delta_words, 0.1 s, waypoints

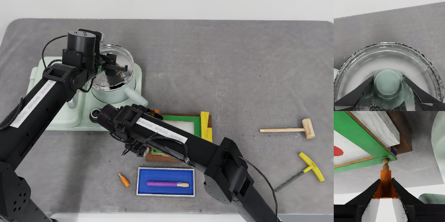R -15 761 359, 36 71 61, -86 0 51, 13. L -164 653 489, 17 66 73, 98 -1 -21, 30. Camera 849, 2 90 44, 100 -3 0

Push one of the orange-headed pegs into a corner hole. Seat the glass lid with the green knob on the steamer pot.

R down 6 near 2 tipaway 0 close 13 L right 0 tipaway 0 close 30
